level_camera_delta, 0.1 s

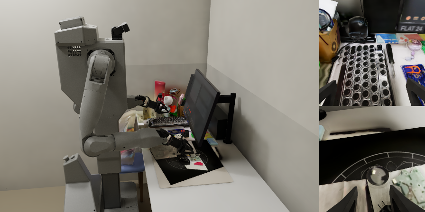R 201 859 1544, 88 47 -1, -3 4 -100, 41. L 54 762 2006, 92 38 10, 12 -2 -99, 89. Camera 893, 0 34 94, 100 0 0

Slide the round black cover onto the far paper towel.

R505499499500504499499 L500500500500500500501
